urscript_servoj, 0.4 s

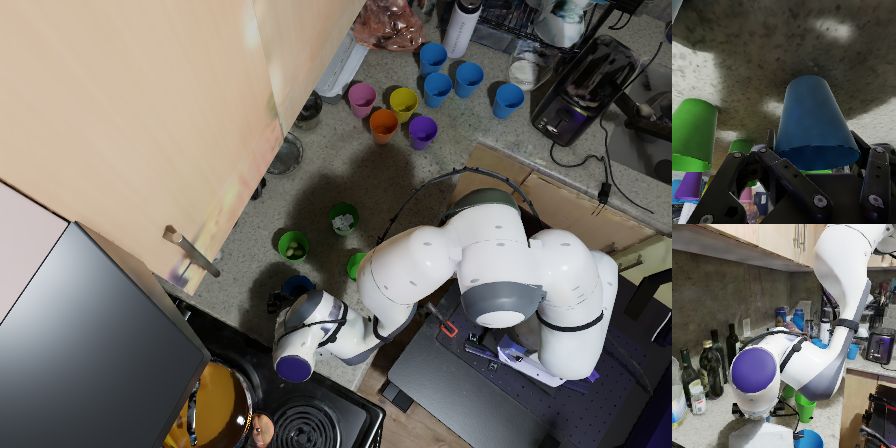R joints 16 31 24 -120 -69 126 140, 497 263 74, 38 -44 -81, 77 64 1, 78. Camera 285 389 1424, 17 -22 -96, -79 -61 0
servoj([0.2772, 0.5469, 0.4226, -2.1024, -1.1978, 2.1975, 2.4479])
rq_move(29)

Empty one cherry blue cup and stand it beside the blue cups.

servoj([0.2200, 0.3144, 0.4992, -2.1856, -1.0048, 2.1564, 2.2696])
rq_move(144)
